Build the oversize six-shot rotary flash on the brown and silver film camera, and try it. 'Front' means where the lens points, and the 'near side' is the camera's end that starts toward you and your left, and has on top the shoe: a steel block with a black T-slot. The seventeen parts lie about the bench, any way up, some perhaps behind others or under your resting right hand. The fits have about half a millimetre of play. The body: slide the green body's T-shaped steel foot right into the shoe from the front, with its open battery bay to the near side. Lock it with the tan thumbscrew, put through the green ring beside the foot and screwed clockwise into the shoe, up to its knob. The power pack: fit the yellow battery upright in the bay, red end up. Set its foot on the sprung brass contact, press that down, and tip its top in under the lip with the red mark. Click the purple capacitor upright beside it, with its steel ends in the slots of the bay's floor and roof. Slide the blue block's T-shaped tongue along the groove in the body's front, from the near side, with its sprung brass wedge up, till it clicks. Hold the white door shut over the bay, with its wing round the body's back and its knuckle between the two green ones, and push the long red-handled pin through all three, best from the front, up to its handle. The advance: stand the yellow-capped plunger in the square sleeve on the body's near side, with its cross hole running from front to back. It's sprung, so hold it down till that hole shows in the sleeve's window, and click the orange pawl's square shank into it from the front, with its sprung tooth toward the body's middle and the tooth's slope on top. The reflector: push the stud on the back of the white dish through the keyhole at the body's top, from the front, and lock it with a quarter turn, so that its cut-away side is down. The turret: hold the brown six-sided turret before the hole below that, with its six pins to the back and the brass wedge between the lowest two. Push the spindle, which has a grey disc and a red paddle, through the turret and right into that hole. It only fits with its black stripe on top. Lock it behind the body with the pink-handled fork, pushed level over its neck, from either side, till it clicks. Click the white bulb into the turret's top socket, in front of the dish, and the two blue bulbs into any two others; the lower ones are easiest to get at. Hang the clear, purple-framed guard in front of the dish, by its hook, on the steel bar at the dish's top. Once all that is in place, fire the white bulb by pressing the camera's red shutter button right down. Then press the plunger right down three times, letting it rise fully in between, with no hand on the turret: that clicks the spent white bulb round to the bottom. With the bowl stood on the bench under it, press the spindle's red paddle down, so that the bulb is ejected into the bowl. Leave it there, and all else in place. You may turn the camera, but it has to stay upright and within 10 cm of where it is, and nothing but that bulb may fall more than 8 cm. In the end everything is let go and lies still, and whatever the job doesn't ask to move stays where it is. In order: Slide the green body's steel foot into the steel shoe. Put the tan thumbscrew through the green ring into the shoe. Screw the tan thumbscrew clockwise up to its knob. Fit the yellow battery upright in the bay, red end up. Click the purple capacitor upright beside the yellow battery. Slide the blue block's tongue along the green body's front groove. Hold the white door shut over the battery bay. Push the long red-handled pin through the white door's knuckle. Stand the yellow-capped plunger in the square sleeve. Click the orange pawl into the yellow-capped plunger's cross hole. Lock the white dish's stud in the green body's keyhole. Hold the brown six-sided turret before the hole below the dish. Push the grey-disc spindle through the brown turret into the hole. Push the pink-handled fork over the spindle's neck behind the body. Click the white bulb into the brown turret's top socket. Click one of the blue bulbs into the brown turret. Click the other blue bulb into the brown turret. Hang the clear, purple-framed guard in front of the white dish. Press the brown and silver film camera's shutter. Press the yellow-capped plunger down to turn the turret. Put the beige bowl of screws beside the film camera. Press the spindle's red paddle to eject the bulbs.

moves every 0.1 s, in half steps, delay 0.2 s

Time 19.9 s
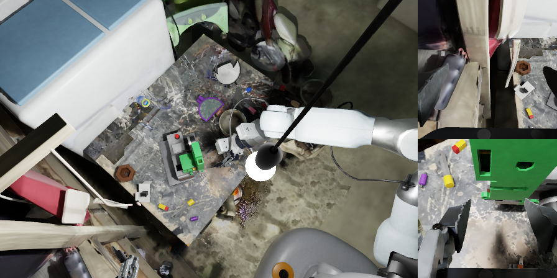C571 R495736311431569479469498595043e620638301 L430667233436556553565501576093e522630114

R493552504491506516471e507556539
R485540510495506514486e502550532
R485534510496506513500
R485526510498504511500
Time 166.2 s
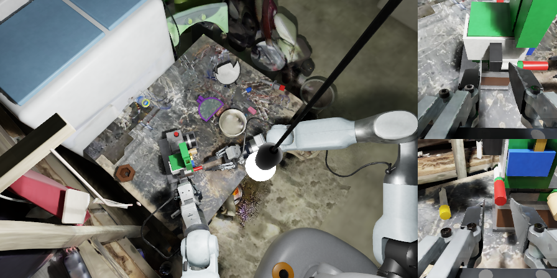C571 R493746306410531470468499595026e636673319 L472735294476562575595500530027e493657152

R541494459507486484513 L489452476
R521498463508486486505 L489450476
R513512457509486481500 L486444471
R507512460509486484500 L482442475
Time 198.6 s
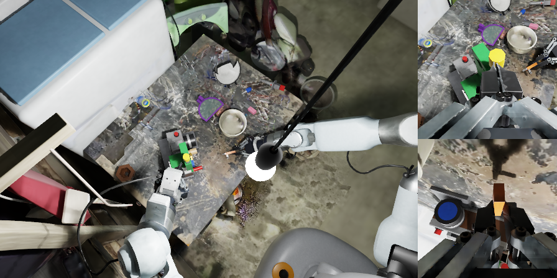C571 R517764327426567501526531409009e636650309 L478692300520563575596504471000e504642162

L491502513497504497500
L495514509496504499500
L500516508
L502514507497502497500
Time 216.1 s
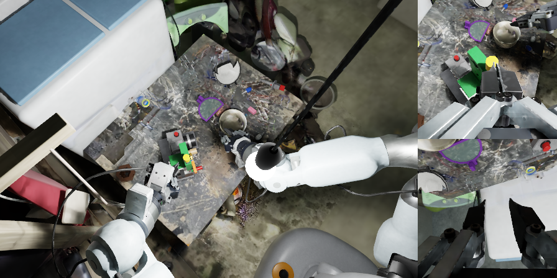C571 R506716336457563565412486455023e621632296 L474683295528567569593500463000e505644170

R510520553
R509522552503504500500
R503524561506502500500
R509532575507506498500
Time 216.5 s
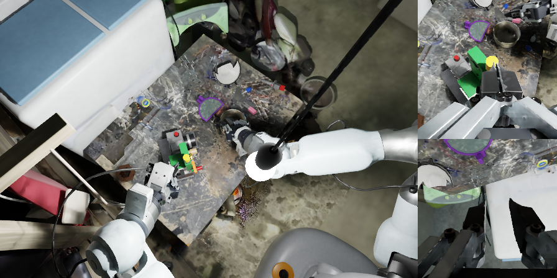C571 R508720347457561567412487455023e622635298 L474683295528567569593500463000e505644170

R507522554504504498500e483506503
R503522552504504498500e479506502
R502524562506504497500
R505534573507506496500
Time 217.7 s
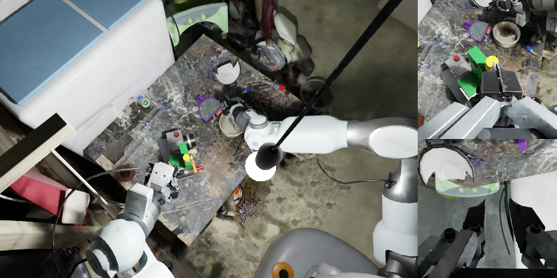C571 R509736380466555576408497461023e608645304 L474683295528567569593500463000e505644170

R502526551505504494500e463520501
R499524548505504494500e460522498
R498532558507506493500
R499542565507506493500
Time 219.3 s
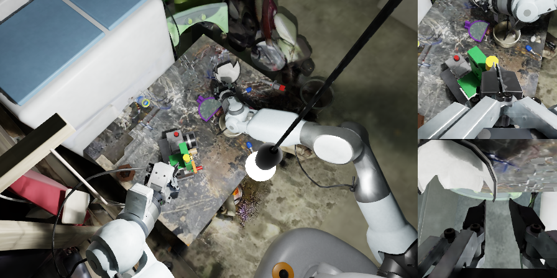C571 R507754408479551583406513469023e587665306 L474683295528567569593500463000e505644170

R502504507
hold
hold
hold
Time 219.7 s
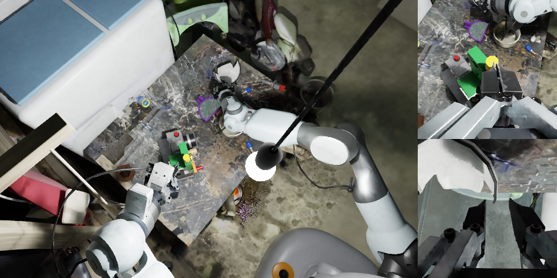C571 R506755409480551584406513469023e585667306 L474683295528567569593500463000e505644170

R496514521
R490524540500498500500
R490528551
R490522551504500501500
R491512533
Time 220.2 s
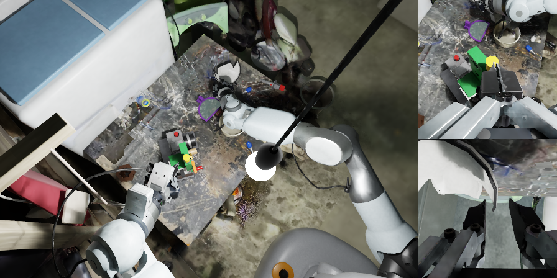C571 R505760414479552583406514468023e584673306 L474683295528567569593500463000e505644170

R495506517
R495502511
R497500509
hold
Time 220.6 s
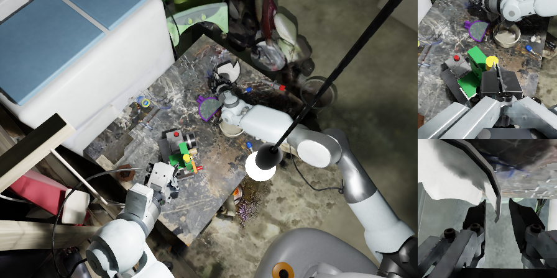C571 R504761419479550584406514468023e581679306 L474683295528567569593500463000e505644170

R497500500500500500477
R499500499500500500477
R499500499500500500485
hold
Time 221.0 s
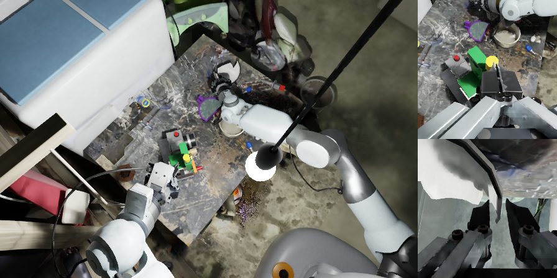C571 R504761420479550584406514469005e581680306 L474683295528567569593500463000e505644170

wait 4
R500488500
R500476500
R499456501
R502442504
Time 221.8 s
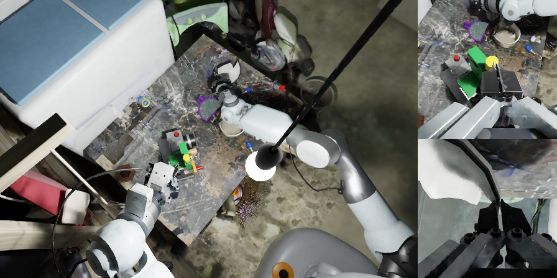C571 R503760419479550584406514468005e581678306 L474683295528567569593500463000e505644170

R502458504
R503484503
R504502501
R504502501
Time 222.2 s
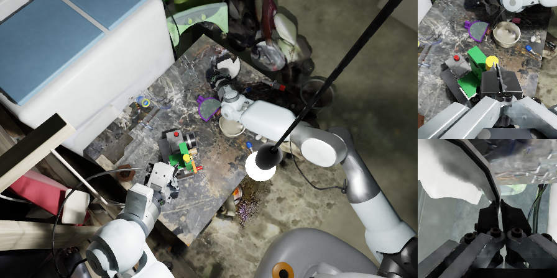C571 R503753419479550584406513468005e582674306 L474683295528567569593500463000e505644170

R506500503
R506500503
R503498503
R502496504
R503496503
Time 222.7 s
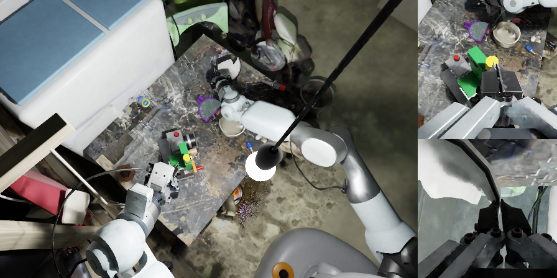C571 R503753419479550584406513468005e584672306 L474683295528567569593500463000e505644170

R503496503
R502496504
R502496504
R502496504
R503496503
R503496503
R501482476492496509496
R500468450484492518496
R497462448484494520496
R495468441482492519496
R495470432479490519496
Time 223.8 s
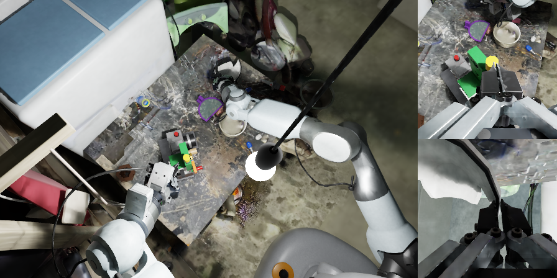C571 R503748413472554579406502465005e591665308 L474683295528567569593500463000e505644170

R498466443484494518496
R497466442482492519496
R495468435481490520496
R500466445482494519496
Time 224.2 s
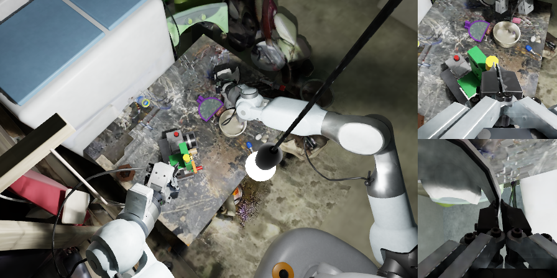C571 R502743400460560569409486460005e604657309 L474683295528567569593500463000e505644170

R494468439482492519496
R494466434481490520496
R498468443484492518496e554482498
R497466442482492519496e552484497
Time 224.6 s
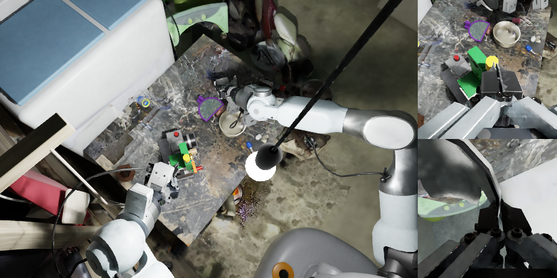C571 R502737389448562559415468459005e616653310 L474683295528567569593500463000e505644170

R497464436481492520496
R501468446484494518496
R498468441484492518496
R495462435481490520496
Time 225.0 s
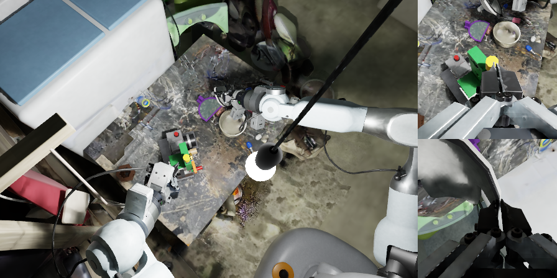C571 R502730378438561548422452460005e628651310 L474683295528567569593500463000e505644170

R497466442482492519496
R495466441482492519496
R495464435481492520496
R497464442482492519496
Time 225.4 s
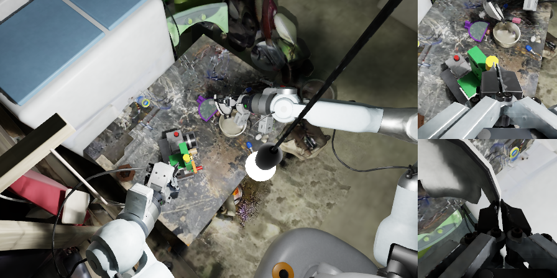C571 R501724366427558537431438463005e638653311 L474683295528567569593500463000e505644170

R497464439482492519496
R497462436481492520496
R495464441484492518496
R497464442482492519496
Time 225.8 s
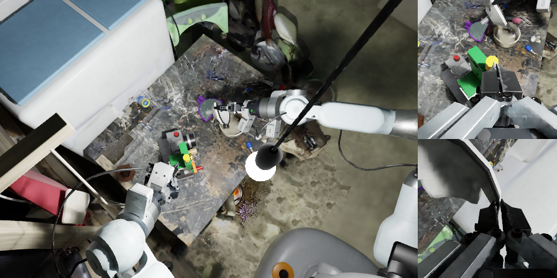C571 R501717354418552525443424469005e647658311 L474683295528567569593500463000e505644170

R497460436481490520496
R498466441482492519496e531518499
R497464439484492520496
R498464438482492522496
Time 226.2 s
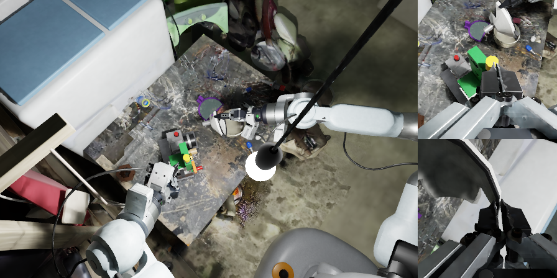C571 R500710342411543514455414477005e654663312 L474683295528567569593500463000e505644170

R500470445484492518496
R495470446485492516496
R494468451486494515496
R496476458488496513496
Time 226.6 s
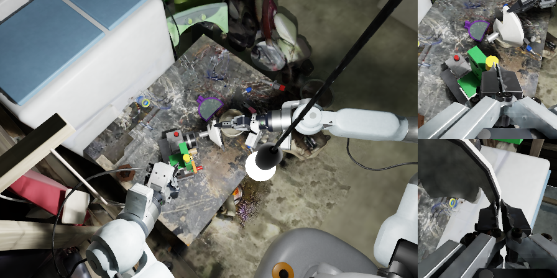C571 R499704331406532505467407485005e659667312 L474683295528567569593500463000e505644170

R496480466490496510496
R498488482495498506496
R495492485496498504496
R491494483496498504496
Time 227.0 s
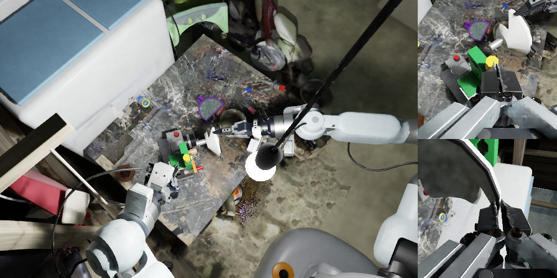C571 R499701325404526501474404490005e660669312 L474683295528567569593500463000e505644170

R490494485496498504496
R491494486
R493494488497498503496
R492492485497498506496
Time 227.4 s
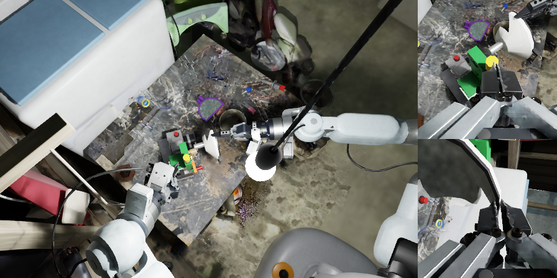C571 R497700322403524499476403493005e660669312 L474683295528567569593500463000e505644170

R493494488
R495498490
R498498496
hold
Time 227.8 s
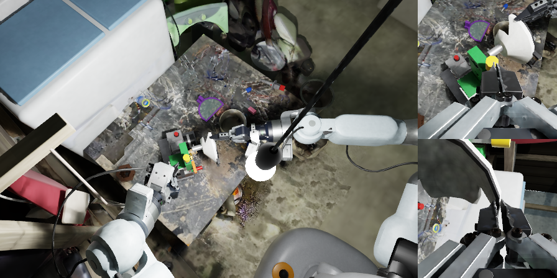C571 R496698320402522498479403494005e659668312 L474683295528567569593500463000e505644170

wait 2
R494498497
R489496495499500501496
R486496495
R486496498
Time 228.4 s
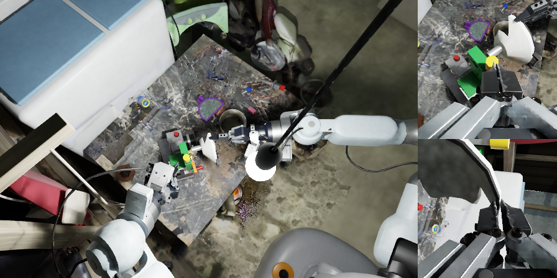C571 R495698319402521497479402494005e658668312 L474683295528567569593500463000e505644170

R493496502
R497498503
R499500504
R499498504
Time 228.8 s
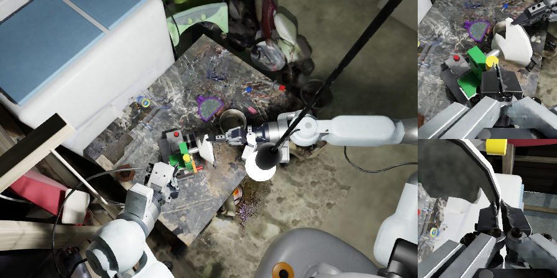C571 R493698318402521497479402494005e656666312 L474683295528567569593500463000e505644170

R499498504
R499498504
R502498504
R502498504
R499498504
R500498503
R500498503
R500498503
R500498503
R500498506500498500496
R500498506
R499498507
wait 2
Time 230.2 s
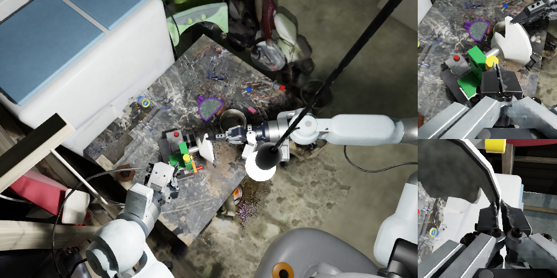C571 R493697319402521497479402494005e656666312 L474683295528567569593500463000e505644170

hold
R500502500
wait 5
R497502497
R493502496
R490502496
R489500498500500503496
R490502496
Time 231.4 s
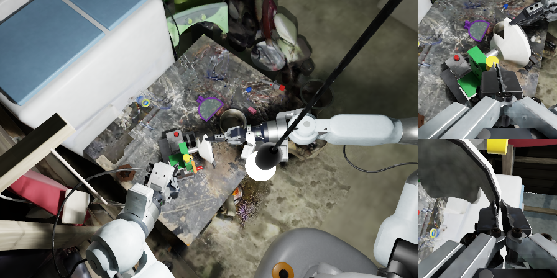C571 R492698318402521496479402494005e654666313 L474683295528567569593500463000e505644170

R490502496499500501496
R494502497
hold
hold
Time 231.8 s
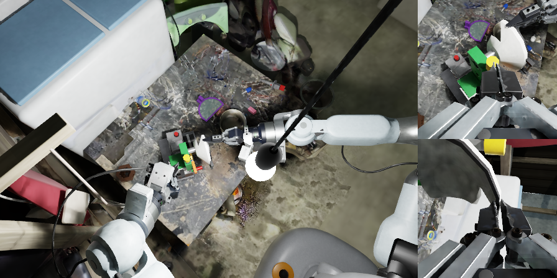C571 R490698318402519496481402495005e653665313 L474683295528567569593500463000e505644170

hold
R491500497
R481500494
R480500492
R483502492
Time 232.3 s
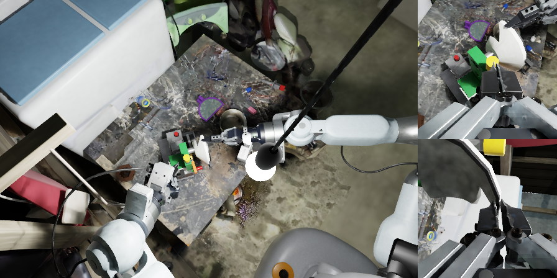C571 R489698317402519496481402495005e651664313 L474683295528567569593500463000e505644170

R487502493
R487502493
R487502493
R484502493
